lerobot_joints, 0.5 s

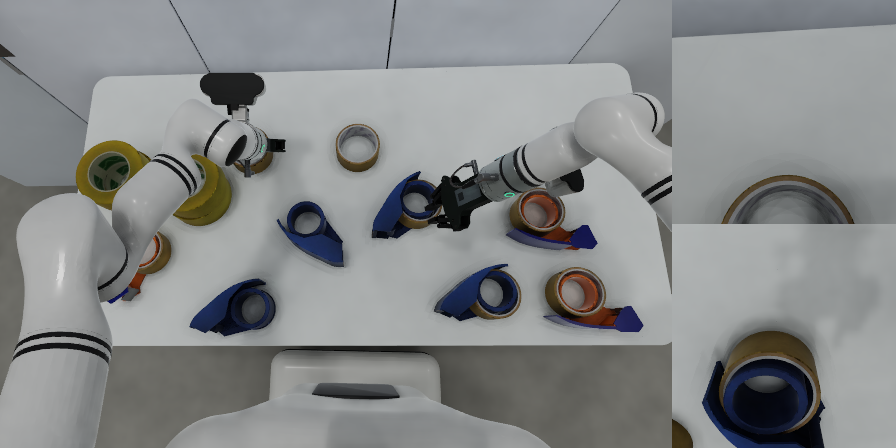R joints 50 85 -119 -61 -87 -76 280, 357 -121 130, -8 46 -88, -99 -17 0, 13. L joints -64 -99 140 35 -67 -47 -32, 522 193 53, 37 0 -93, -1 -100 0, 6. Camera 159 17 849, 24 4 -97, 1 -100 -4
{"right_j1.pos": 49.5, "right_j2.pos": 84.9, "right_j3.pos": -118.6, "right_j4.pos": -60.6, "right_j5.pos": -87.4, "right_j6.pos": -76.0, "right_j7.pos": 280.0, "right_grip.pos": 21, "left_j1.pos": -63.6, "left_j2.pos": -98.5, "left_j3.pos": 139.8, "left_j4.pos": 35.3, "left_j5.pos": -66.9, "left_j6.pos": -46.7, "left_j7.pos": -31.6, "left_grip.pos": 9}

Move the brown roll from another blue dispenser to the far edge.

{"right_j1.pos": 51.5, "right_j2.pos": 84.0, "right_j3.pos": -118.7, "right_j4.pos": -57.8, "right_j5.pos": -87.4, "right_j6.pos": -78.0, "right_j7.pos": 277.9, "right_grip.pos": 21, "left_j1.pos": -63.5, "left_j2.pos": -98.6, "left_j3.pos": 139.7, "left_j4.pos": 34.9, "left_j5.pos": -67.0, "left_j6.pos": -46.6, "left_j7.pos": -31.4, "left_grip.pos": 33}
